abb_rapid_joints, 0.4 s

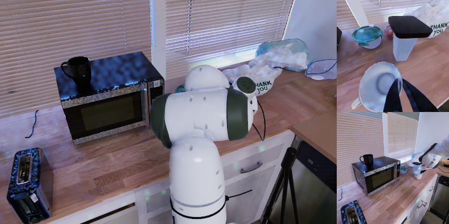R joints -1 19 -41 -118 52 157 -10, 527 -454 76, 46 -21 -86, -43 -90 0, 9. Camera -191 181 848, 71 -34 -62, -43 -90 0
MoveAbsJ [-0.8,19.3,-40.5,-118.1,51.8,157.1,-10.4], vmax, fine, tool0;
g_MoveTo 8.6;

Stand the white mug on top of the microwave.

MoveAbsJ [1.8,16.6,-43.2,-118.8,46.1,155.8,-5.7], vmax, fine, tool0;
g_MoveTo 1.4;
